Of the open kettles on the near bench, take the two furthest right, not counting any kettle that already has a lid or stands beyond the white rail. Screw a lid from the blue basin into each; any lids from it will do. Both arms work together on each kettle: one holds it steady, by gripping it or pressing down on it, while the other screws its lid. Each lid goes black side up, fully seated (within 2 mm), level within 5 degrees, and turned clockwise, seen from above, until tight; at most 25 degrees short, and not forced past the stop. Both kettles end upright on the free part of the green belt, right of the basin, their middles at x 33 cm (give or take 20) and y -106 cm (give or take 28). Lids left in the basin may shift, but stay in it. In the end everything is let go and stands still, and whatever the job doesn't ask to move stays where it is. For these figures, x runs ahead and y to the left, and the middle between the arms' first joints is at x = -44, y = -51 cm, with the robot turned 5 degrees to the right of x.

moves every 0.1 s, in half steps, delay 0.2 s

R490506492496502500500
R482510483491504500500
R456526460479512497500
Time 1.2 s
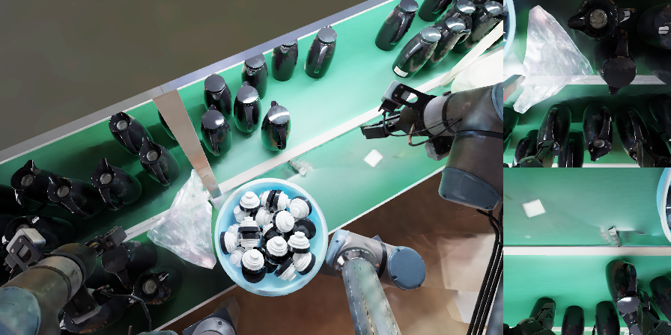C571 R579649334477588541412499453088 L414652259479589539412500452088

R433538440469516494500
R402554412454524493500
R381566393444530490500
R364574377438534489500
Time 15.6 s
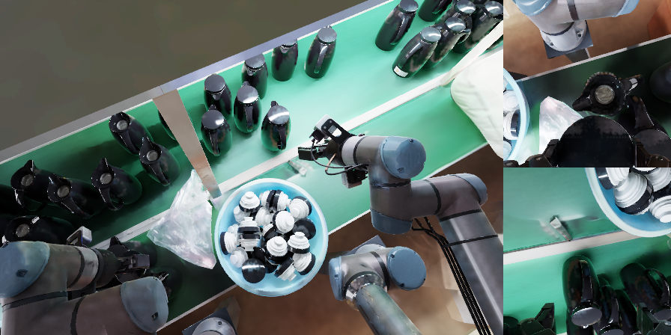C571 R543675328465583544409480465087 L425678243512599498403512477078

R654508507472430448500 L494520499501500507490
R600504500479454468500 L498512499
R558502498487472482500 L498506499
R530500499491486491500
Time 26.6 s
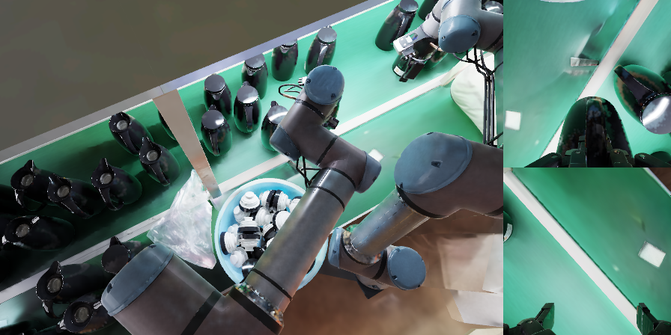C571 R628684404500600500475500403087 L550681356516594529413500549019

L496624703503450499490
L479624696503452499490
L467616671503464499490
L459608649505472498490
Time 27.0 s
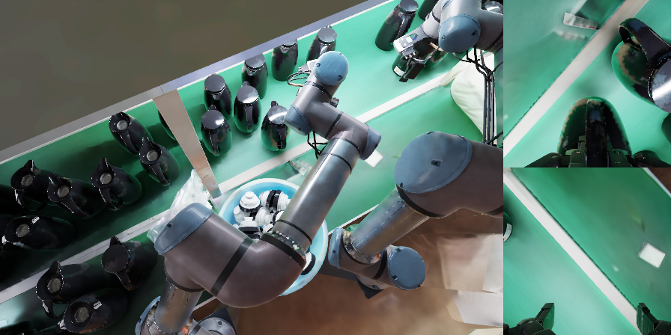C571 R628684403500600499475499403087 L554694378511594532406500533019

L462592614505482498490
L466578586505490498490
L476560555504494500490
L485546535
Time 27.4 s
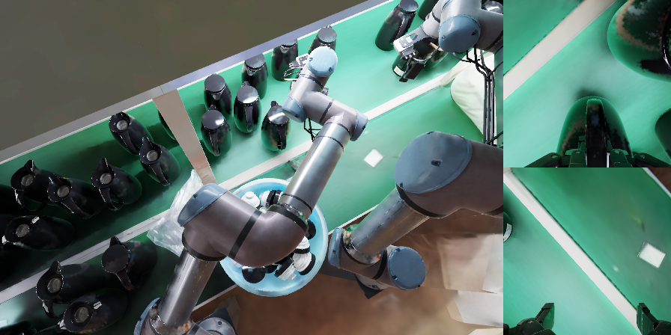C571 R628684403500600499475499403087 L550710399506594534402500518019

L491532520
L495520513
L496510507
L497504505
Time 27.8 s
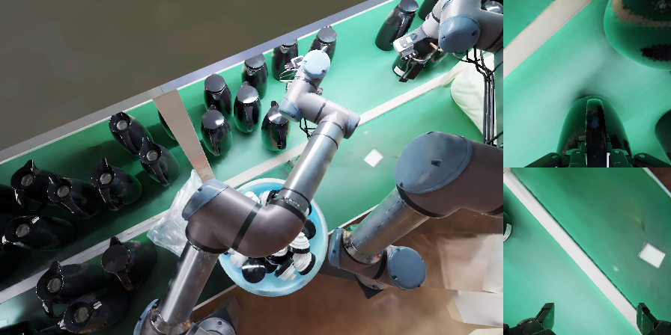C571 R628684403500600499475499403087 L548717403505593535401500516019

L498502504
hold
L500500500
hold
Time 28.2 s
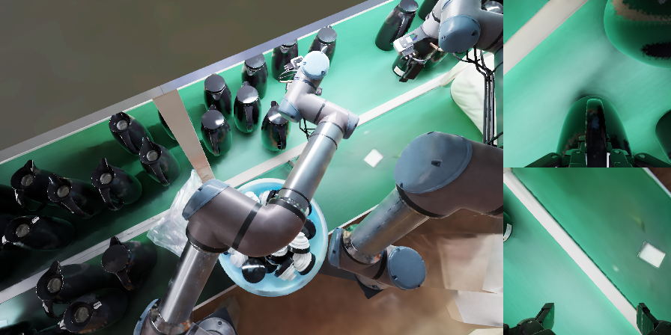C571 R628684403500600499475499403087 L548718404506593536401500516019

hold
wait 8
R492500502 L500498500500500500514
R482502504 L500498500500500500514
R456504510 L500496500505500498515
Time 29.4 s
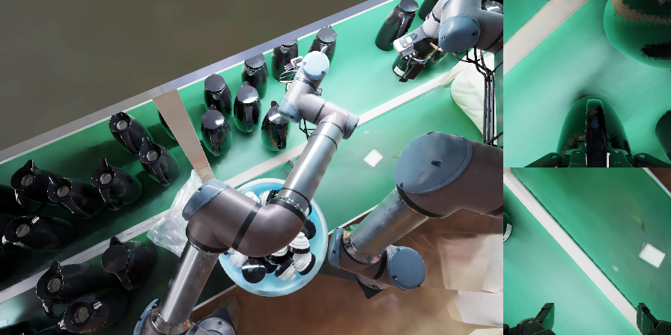C571 R628684403500600499475499403087 L547718404505593536401500516019

R432506515 L500496500510500499514
R405510523 L499490502523500495508
R383510527 L499482502538500493500
R368512532 L499480502550500491500
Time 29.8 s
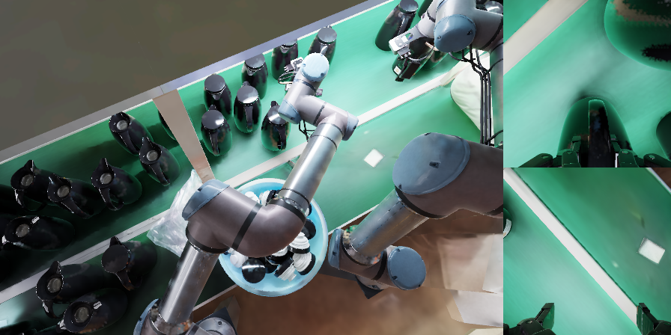C571 R625684404500600499475499403087 L548719404506593536401500516033

R358512534 L499480502562502491500
R354514534 L497480501560502490500
R352514533 L497480501553500490500
R350514532 L496484500538500493500
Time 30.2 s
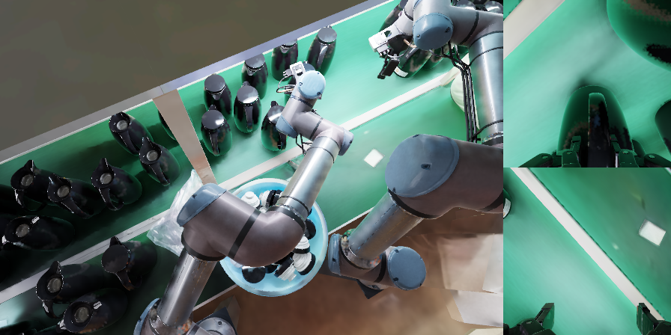C571 R609685408500600499475499403087 L548718404509584554401500516033

R349514533 L496486498525500496500
R349514533 L498488499515500497500
R349514533 L498490499510500499500
R349514533 L499492502505500498467
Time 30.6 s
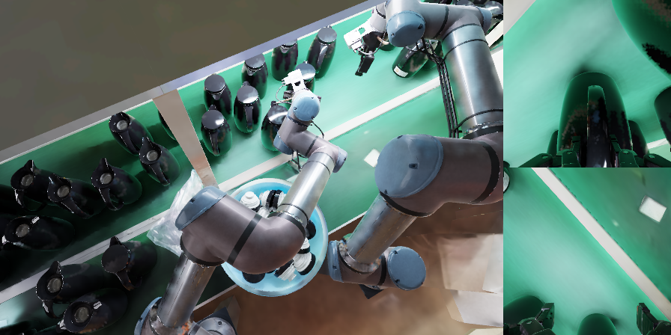C571 R591687412500600499475499403087 L547717404511573567401500516033

R349514533 L499492502503500499467
R353516531 L499494502503500499467
R359516528 L499496502
R370518520 L500500500500500500481
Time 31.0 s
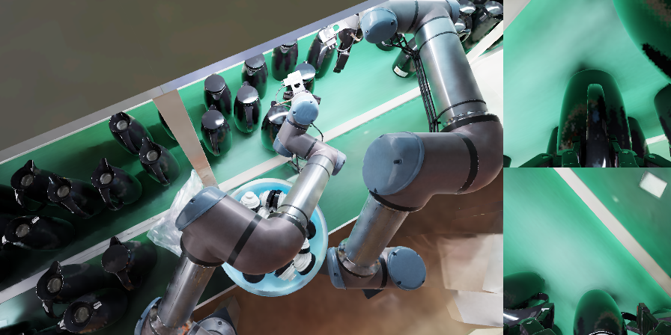C571 R575688415500600499475499403087 L547716404512571569401500516033

R383518513 L500500500500500500481
R400518507 L500500500500500500481
R417518502
R438516500
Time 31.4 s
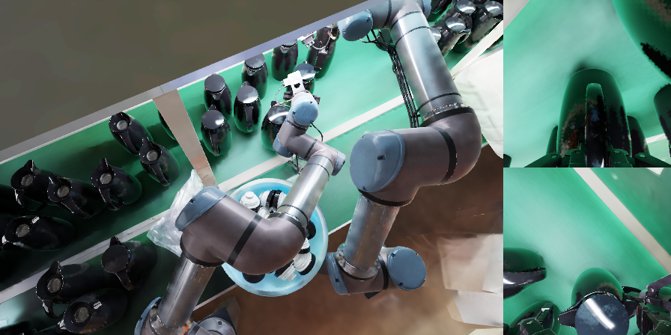C571 R559689419500600499475499403087 L547716404512571570401500517019

R454514497
R471510498
R482508499
R490504501
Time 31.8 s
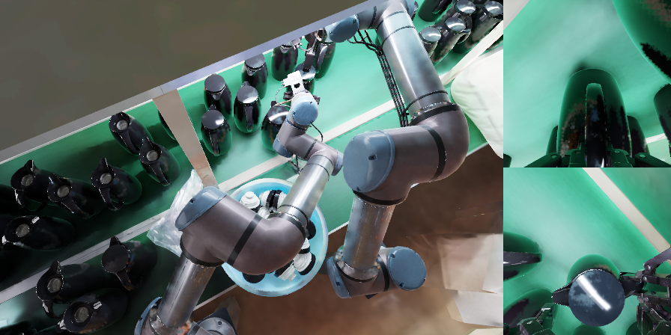C571 R549691419500600499475499403087 L547716404512571570401500517019

R495504502
hold
hold
hold
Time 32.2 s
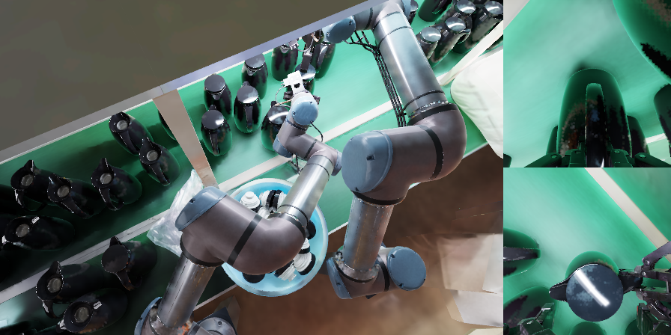C571 R547692419500600499475499403087 L547716404512571570401500517019

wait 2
R504504497
R506510497
R512524495
R516538493503500499500
R518546492
R518554492
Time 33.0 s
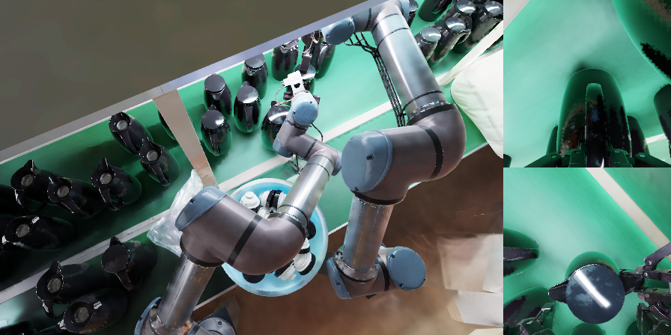C571 R548694419500600499475499403087 L547716404512571570401500517019

R515552494
R510548494
R506536497
R504526497
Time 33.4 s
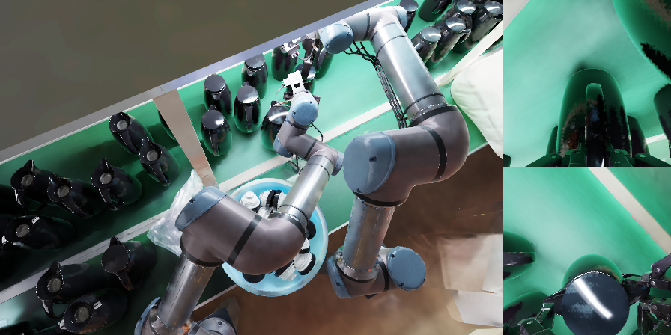C571 R549700418500600500475500403087 L547716404512571570401500517019

R504516497
R504508497
R503504499500502500472
R503502499500502500472
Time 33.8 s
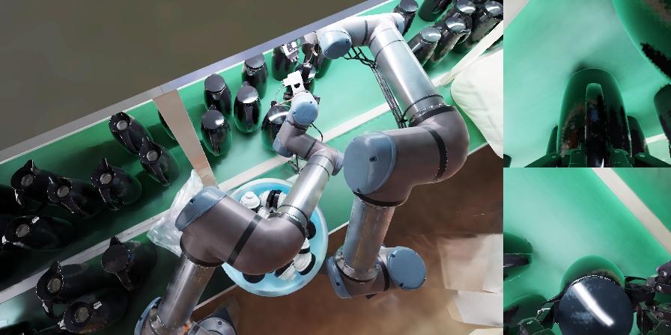C571 R550704418500600501475501403087 L547716404512571570401500517019

R503500499500502500472
hold
R501502498500542500482
R501502498500584500482
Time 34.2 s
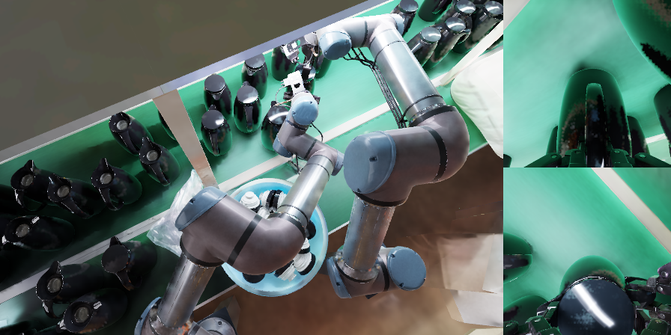C571 R550704418500600501474501403078 L547716404512571570401500517019

R501504498500624500482
R501504498500650500490
R501506498498666499490
R502506496498672499490
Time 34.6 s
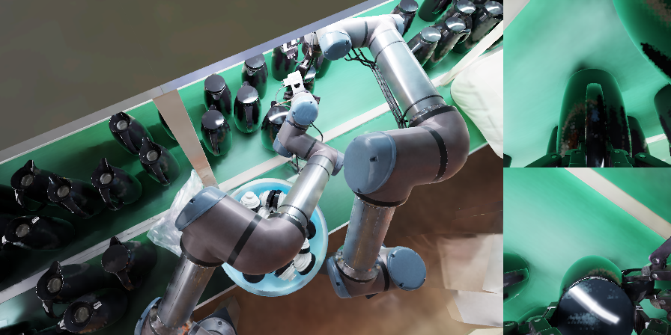C571 R550704418500600501448501415078 L547716404512571570401500517019

R501506498498676499490
R501506498498676499490
R501506498500678500490
R500504500500680500490
